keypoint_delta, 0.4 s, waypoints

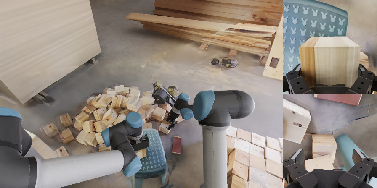R 195 1021 661, -32 93 -18, -2 -20 -98, 85. L -46 836 386, -1 100 -1, -94 -1 -33, 76. Camera 1226, -2 71 71, 100 2 0

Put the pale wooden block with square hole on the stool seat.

R500500500500501504500499496 L579501437535500522464499477
